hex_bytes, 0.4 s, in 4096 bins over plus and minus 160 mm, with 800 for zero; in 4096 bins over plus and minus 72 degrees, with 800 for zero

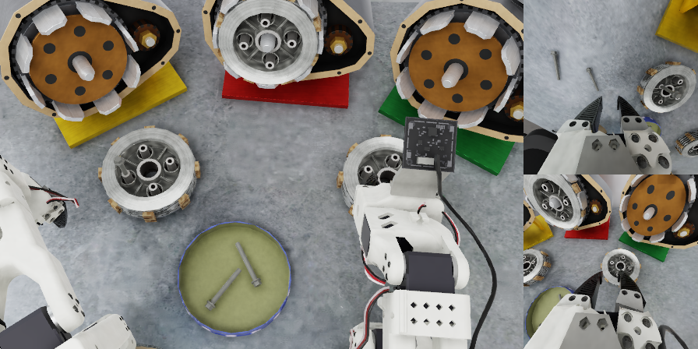R 133 448 203, 5 67 74, 100 1 -8, 24. L -211 499 169, -2 100 8, 64 -5 77, 21. Camera 567, 1 91 42, 100 -1 0

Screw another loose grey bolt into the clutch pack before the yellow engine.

80A803802800800800C8C88B6B984782A79963FCE3
